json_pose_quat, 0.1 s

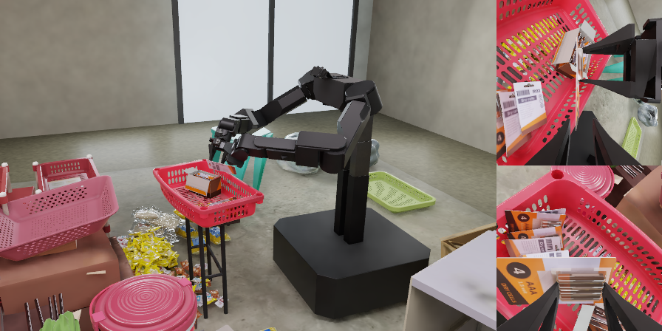R 565 18 177, 46 42 -78, 80 -58 16, 45. L 526 107 211, 9 -79 -61, -51 -57 65, 23. Camera 1013 1695 797, -31 -89 -34, -94 33 0
{"right": {"position": [0.565, 0.018, 0.177], "rotation": [0.080, -0.828, -0.451, -0.323], "gripper": 0.045}, "left": {"position": [0.526, 0.107, 0.211], "rotation": [0.412, 0.871, -0.216, 0.156], "gripper": 0.023}}

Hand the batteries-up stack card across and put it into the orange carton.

{"right": {"position": [0.556, 0.009, 0.180], "rotation": [0.079, -0.822, -0.455, -0.335], "gripper": 0.033}, "left": {"position": [0.529, 0.096, 0.214], "rotation": [0.412, 0.870, -0.219, 0.158], "gripper": 0.024}}
